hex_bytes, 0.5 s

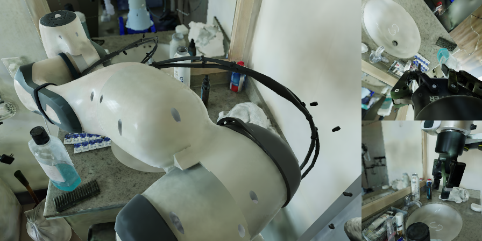R -279 588 549, -11 99 13, -60 4 -80, 67. Camera 867, 0 74 67, 100 0 0

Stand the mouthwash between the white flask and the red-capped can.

6ACA347527C37F17B83F4
